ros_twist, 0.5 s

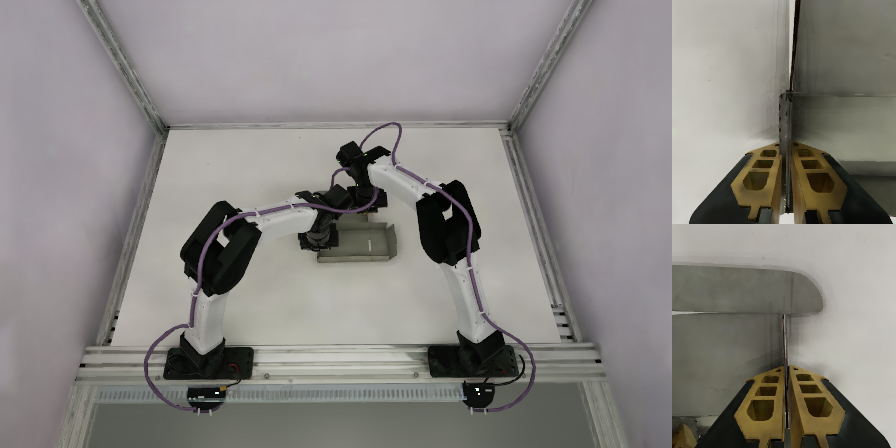R 403 -78 42, 13 -7 -99, 3 -100 7, 1. L 307 56 26, 20 2 -98, 2 -100 -2, 7. Camera -157 11 955, 49 0 -87, -1 -100 0

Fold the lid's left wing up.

right_twist: {linear: {x: -0.001, y: -0.001, z: 0.000}, angular: {x: -0.01, y: 0.00, z: 0.00}}
right_gripper: {position: 0.036}
left_twist: {linear: {x: 0.002, y: 0.002, z: 0.000}, angular: {x: 0.01, y: -0.01, z: 0.01}}
left_gripper: {position: 0.006}
